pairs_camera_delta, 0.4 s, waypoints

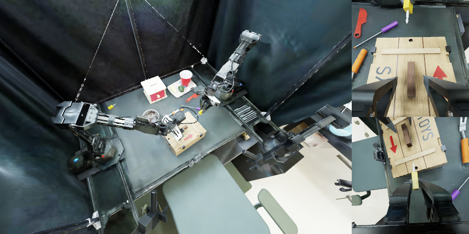R 158 -38 803, -38 80 47, -35 -59 73, 11. L 31 62 783, 58 2 82, 57 71 -42, 39. Camera 837, 0 -52 -85

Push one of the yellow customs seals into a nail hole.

R: position x=-5 y=-1 z=-2 rotation rx=-1.9 ry=+11.6 rz=+3.6 grip=-11 | L: position x=-42 y=-28 z=-5 rotation rx=-1.0 ry=-2.3 rz=+1.1 grip=+1
